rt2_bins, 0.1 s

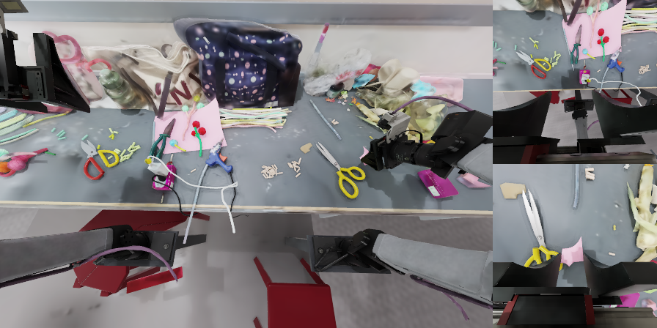R 296 -429 68, 60 22 -77, 47 -87 11, 47. L 270 363 317, 49 -1 -87, 1 -100 1, 87. Camera 46 -14 549, 40 2 -92, 2 -100 -1

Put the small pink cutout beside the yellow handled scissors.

0 114 114 127 126 129 126 149 128 128 128 128 128 128 0
